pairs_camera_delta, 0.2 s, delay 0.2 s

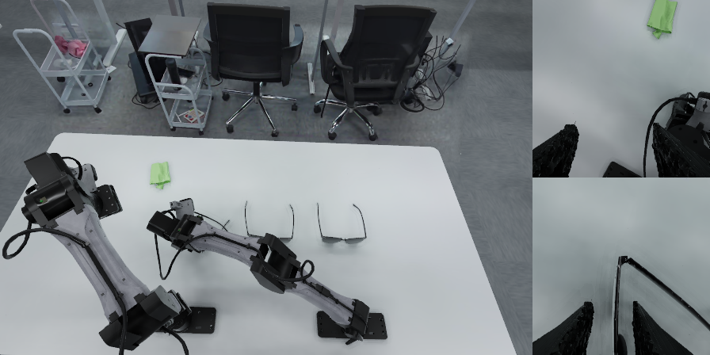R -248 161 959, -11 -4 99, 96 -26 9, 34. L -406 75 700, -23 14 96, 89 -38 27, 59. Camera 936, 2 -54 -84

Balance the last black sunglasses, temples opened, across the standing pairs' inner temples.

R: position x=-1 y=-1 z=-2 rotation rx=-0.5 ry=-0.5 rz=+0.1 grip=-1 | L: grip=+1
